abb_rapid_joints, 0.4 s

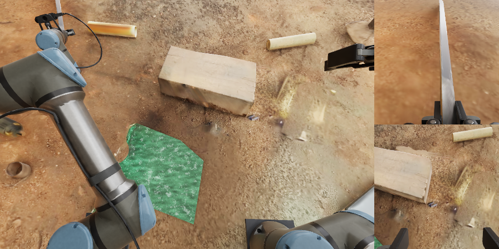R joints -72 -55 -110 -79 83 14, 378 -329 500, 48 1 -88, 3 -100 0, 88. L joints -57 -155 -64 5 83 5, 903 658 117, 78 34 -53, 39 -92 0, 19. Camera 82 -8 834, 42 3 -91, 3 -100 -2
T_ROB_R: MoveAbsJ [-72.0,-54.6,-110.1,-78.5,83.0,14.2], vmax, fine, tool0;
T_ROB_R: g_MoveTo 87.5;
T_ROB_L: MoveAbsJ [-57.2,-154.6,-64.1,5.2,82.9,5.2], vmax, fine, tool0;
T_ROB_L: g_MoveTo 18.5;

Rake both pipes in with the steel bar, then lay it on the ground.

T_ROB_R: g_MoveTo 87.6;
T_ROB_L: MoveAbsJ [-57.2,-154.7,-63.8,2.7,83.0,5.6], vmax, fine, tool0;
T_ROB_L: g_MoveTo 0.3;
